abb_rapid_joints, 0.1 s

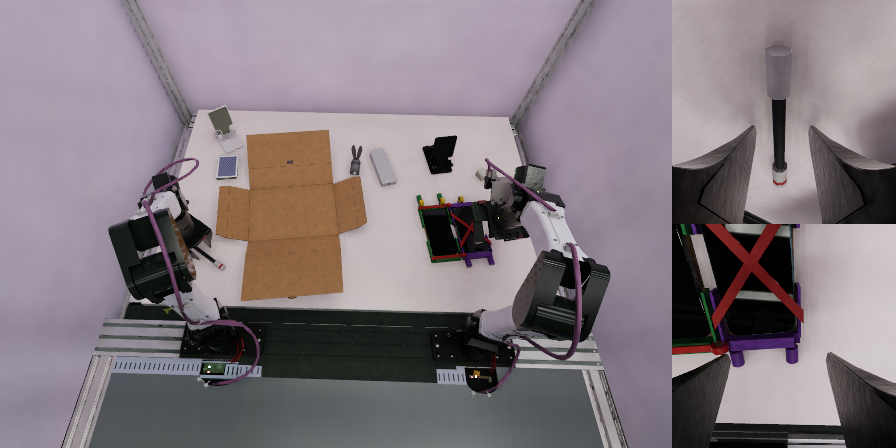R joints -15 81 55 -44 -5 -20, 269 -374 77, 35 1 -93, 10 -99 3, 78. L joints 24 92 52 -42 -5 -31, 238 414 18, 9 14 -99, 83 -55 -1, 42. Camera -187 29 930, 49 1 -87, 3 -100 0
T_ROB_R: MoveAbsJ [-14.9,81.3,54.9,-43.8,-5.4,-19.9], vmax, fine, tool0;
T_ROB_R: g_MoveTo 77.6;
T_ROB_L: MoveAbsJ [24.4,92.4,52.1,-41.7,-4.6,-31.3], vmax, fine, tool0;
T_ROB_L: g_MoveTo 42.4;

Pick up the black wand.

T_ROB_R: MoveAbsJ [-19.4,79.5,52.5,-46.0,-8.4,-25.8], vmax, fine, tool0;
T_ROB_R: g_MoveTo 77.0;
T_ROB_L: MoveAbsJ [24.4,92.5,51.6,-41.5,-4.6,-31.2], vmax, fine, tool0;
T_ROB_L: g_MoveTo 41.8;
